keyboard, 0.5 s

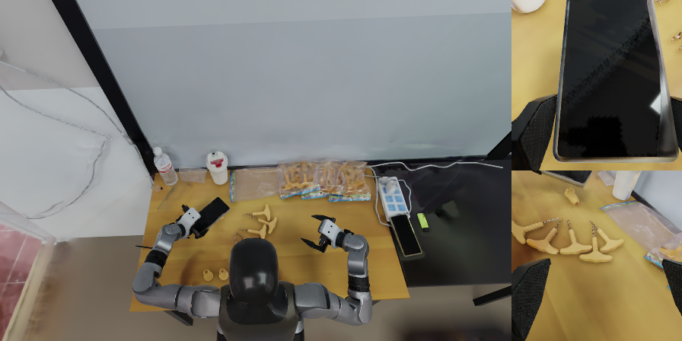R 160 959 414, -78 36 51, 48 -19 86, 82. L -237 1054 484, 46 69 56, 70 11 -71, 76. Camera 1152, -2 82 57, 100 2 0

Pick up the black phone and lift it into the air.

R> a22 r3 w10 i1 q7 l3 L> d26 r6 s9 i1 e7 j2 x16
